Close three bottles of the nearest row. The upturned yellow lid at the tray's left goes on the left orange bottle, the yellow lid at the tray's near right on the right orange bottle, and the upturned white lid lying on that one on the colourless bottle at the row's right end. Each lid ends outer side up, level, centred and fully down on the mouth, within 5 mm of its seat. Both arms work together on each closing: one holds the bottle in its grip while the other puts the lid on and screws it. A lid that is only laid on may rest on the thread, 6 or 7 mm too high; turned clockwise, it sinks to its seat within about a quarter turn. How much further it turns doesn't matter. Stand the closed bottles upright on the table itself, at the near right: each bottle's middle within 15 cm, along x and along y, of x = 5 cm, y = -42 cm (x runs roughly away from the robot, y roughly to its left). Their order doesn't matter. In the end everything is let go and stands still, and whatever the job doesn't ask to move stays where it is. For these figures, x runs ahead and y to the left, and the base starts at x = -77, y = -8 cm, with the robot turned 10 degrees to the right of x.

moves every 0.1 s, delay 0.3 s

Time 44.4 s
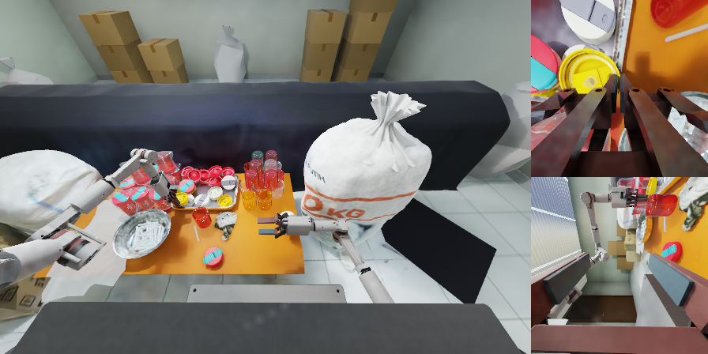C547 R483656332400501502501600500077e587656247 L382695385515599496515493401004e351616303 E500547

L523470482501501488498
L532464475502501482498
L538471469503501478498
L542479466503501476498
L543481464503501476498
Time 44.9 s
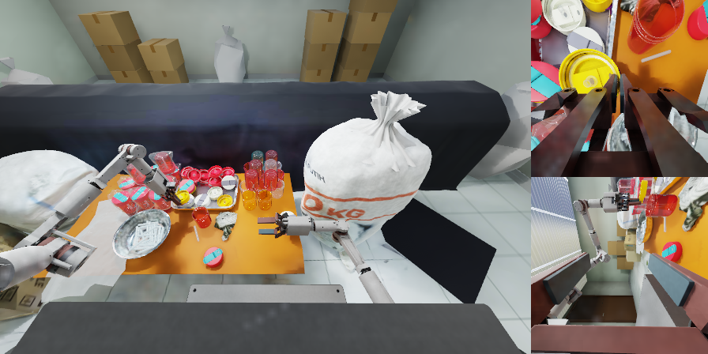C547 R483656332400501502501600500077e587656247 L391682378529596497513493401004e346618297 E500547

L544482463503501476498
L544482463503501475498
L543484462502501476498
L545486463502501477498e524532458
L547489463502501477498e531532458
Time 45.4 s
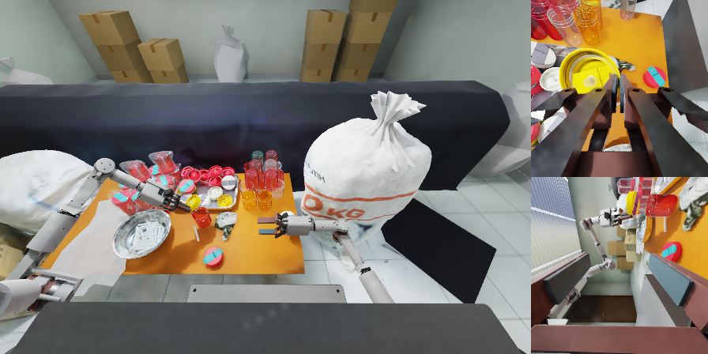C547 R483656333400501502501600500077e587656247 L413669359568573499507492401004e343630276 E500547

L548493462502501478498
L547493463502501479498
L547494462502501479498
L548495461502501479498
L548494463501501479498
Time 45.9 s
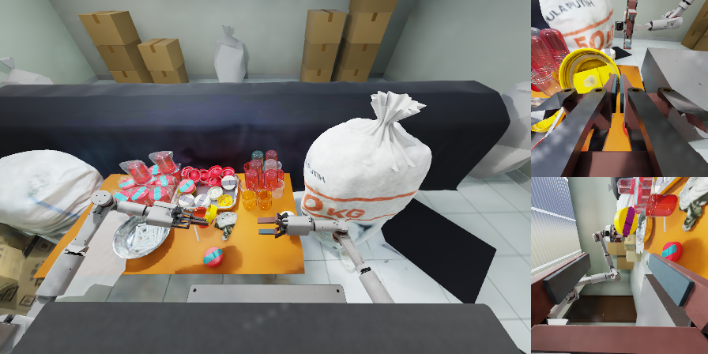C547 R483656333400501502501600500077e587656247 L438661338593537499501495400004e356645253 E500547

L548494463501501479498
L545494468501501482498
L541495474501501485498
L537497485501500491498
L533500494500500497498
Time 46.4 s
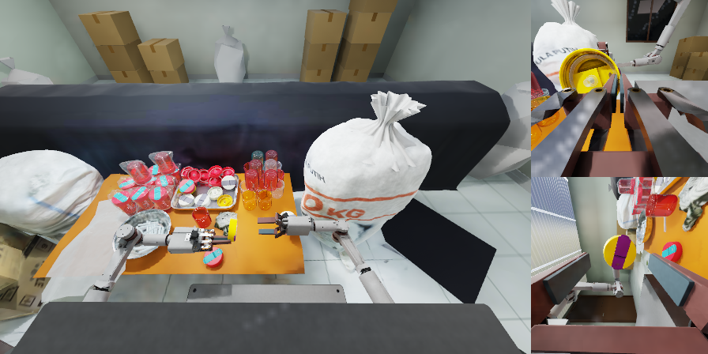C547 R483656333400501502501600500077e587656247 L464657318600498498498500400004e376654234 E500547

L530500497
L528500499e522503500
L515500500e515502500
L503499500
hold
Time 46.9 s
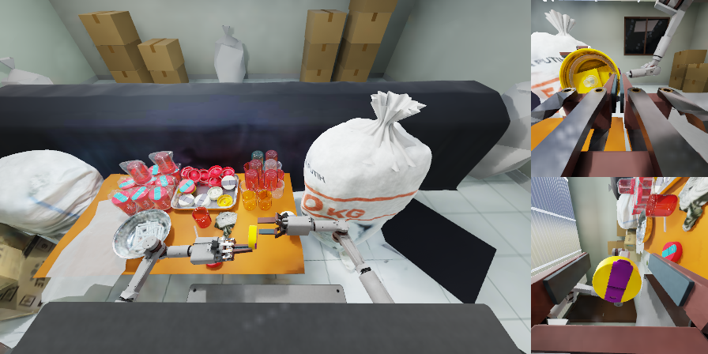C547 R483656333400501502501600500077e587656247 L483656312599487497497500400004e390656229 E500547

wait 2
R500498494500500501500
R499496488
R499498488
R500500491500501501500
R500500492
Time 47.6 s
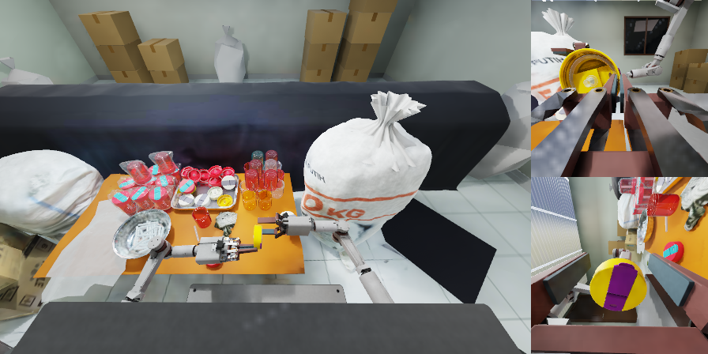C547 R483655331400500502500600501077e587656246 L485656312599486497497501400004e393656229 E500547

R500501491
R500501495500500500495
R500501499500500500495
R500500500500500500495
R500500500500500500505
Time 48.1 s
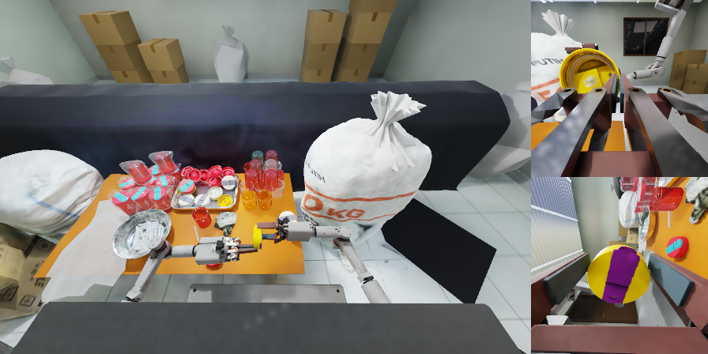C547 R483655327400499503499600501077e587657240 L485655312599486497497501400004e393656229 E500547

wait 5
L500501500500500500515
L500501500500500500515
L500500500500500500512
hold
hold
hold
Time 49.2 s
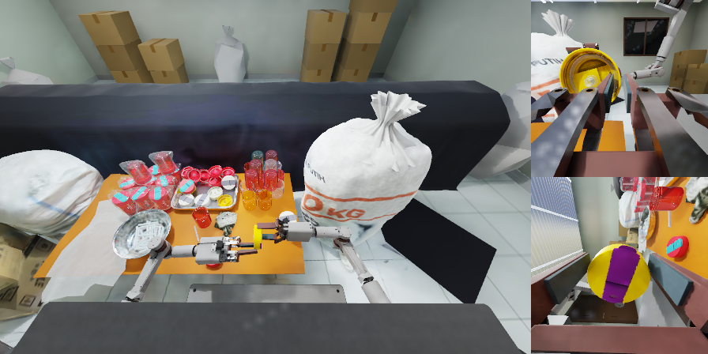C547 R483655327400499503499600501077e587657240 L485655312599486497497501400016e393656229 E500547

hold
L488501500
L476501500
L476508513498494502540
L480514526497489504540
R503502500499500493500 L482521540496482507540
R505504500498501487500 L485526551495476509532
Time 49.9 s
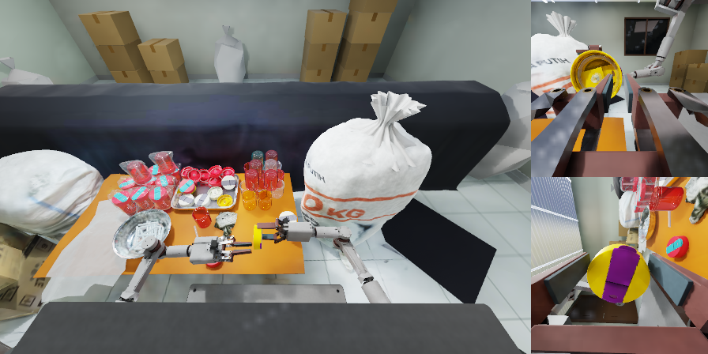C547 R483655327400499503499600501077e588657240 L477657314599487501501500400028e391656227 E500547

R509506501498502479500 L486528553495475510520
R511507501497503473500 L486529553494476510510
R512505501499503472500 L486527554494475509500
R513507502498503471500 L487526554495475508500
R513506503498503470500 L487526553495476508500
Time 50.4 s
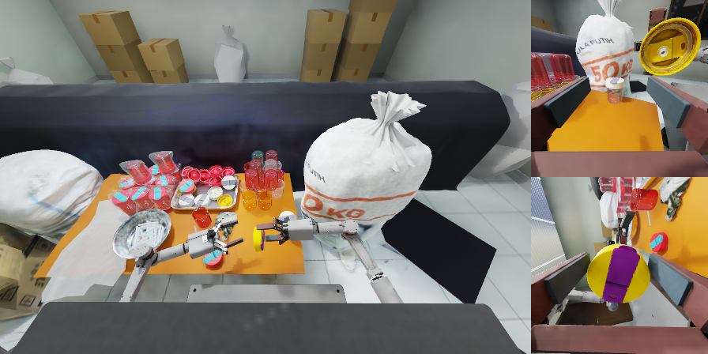C547 R485657326403524504524597494077e594656244 L470669338593504537538495408077e397655222 E500547

R513504505499503470500 L488527553495476509500e530498505
R513504504498503471500 L496528542496481507500e520499507
R511503504498502471500 L505527531497486505500
R511503504498503471500 L507527523498489504500
R510502503498502471500 L510523518499492502500e506500509
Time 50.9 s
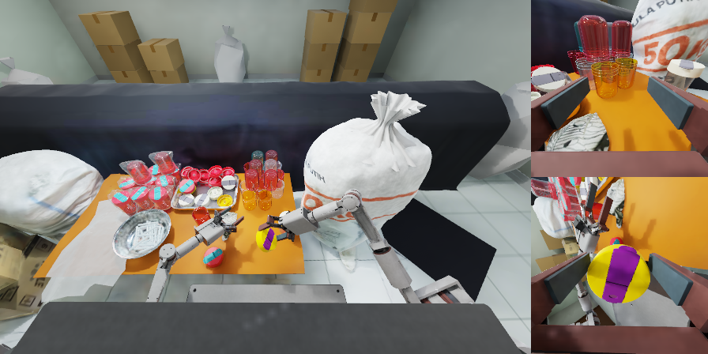C547 R494662326436577505575564483077e596648270 L462686370561525576578498438077e416654221 E500547

R509502502497502472500 L507513508499496501500e488505504
R508501503498502473500 L503503501
R505501502499501480500 L502501499
R503501501499501486500e473487510 Le484504500
R502501501499501492500e484495503 Le484504500
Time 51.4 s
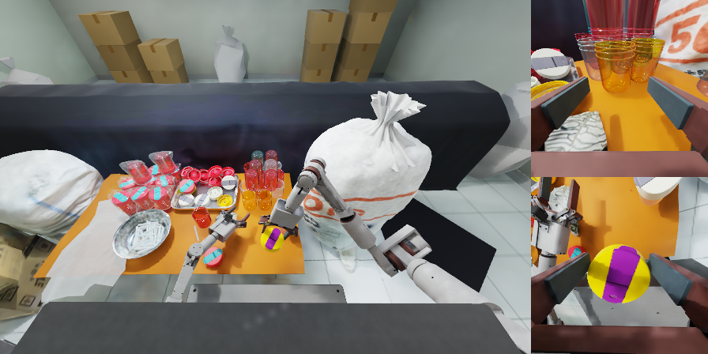C547 R500664327481598501595518476077e580636294 L466696377550529582585500448077e422653225 E500547

R498499500
hold
hold
hold
hold
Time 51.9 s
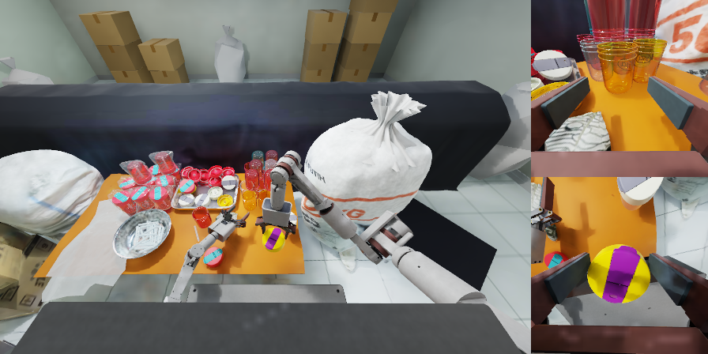C547 R502665327500600499597500474077e570630300 L465695378549529582586501448077e419654225 E500547

hold
hold
hold
hold
L504505510
